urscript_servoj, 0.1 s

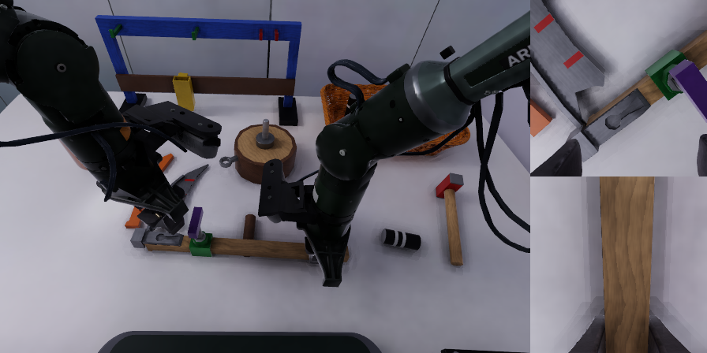R joints 44 108 -44 2 32 -44, 191 -113 21, -2 0 -100, 100 -5 -3, 20. L joints -37 89 -46 -4 44 0, 203 118 106, 4 -15 -99, -60 -79 9, 65. Camera -19 -18 439, 65 -3 -76, 0 -100 3
servoj([0.7665, 1.8887, -0.7729, 0.0293, 0.5594, -0.7759]) # right
rq_move(204) # right
servoj([-0.6536, 1.5509, -0.7991, -0.0732, 0.7610, 0.0025]) # left
rq_move(89) # left

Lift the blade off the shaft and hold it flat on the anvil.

servoj([0.7731, 1.8912, -0.7745, 0.0333, 0.5572, -0.7773]) # right
rq_move(255) # right
servoj([-0.5634, 1.5037, -0.7341, -0.1645, 0.7079, 0.3724]) # left
rq_move(88) # left
